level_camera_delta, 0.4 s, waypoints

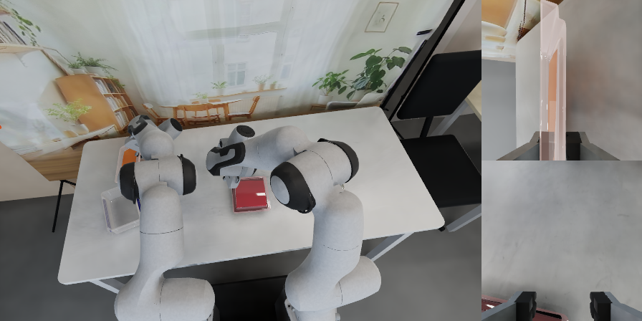R -94 1056 635, -34 94 -4, -28 -6 96, 42. L -500 1113 772, -75 66 -9, 66 75 7, 9. Camera 1182, -2 83 55, 100 2 0

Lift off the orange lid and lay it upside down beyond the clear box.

R500500500500500500499 L498501502501500501491
